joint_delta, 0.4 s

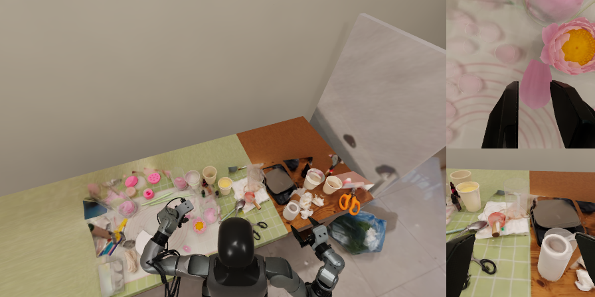R joints 10 -40 -90 -42 53 72 69, 176 -268 236, 87 42 -24, 43 -90 -2, 82. L joints -12 85 16 -27 -24 66 -71, 229 247 94, 26 -31 -92, -79 -61 -2, 26. Camera -110 37 1085, 62 3 -78, 4 -100 -1

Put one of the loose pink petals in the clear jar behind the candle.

L398526460478458543504493
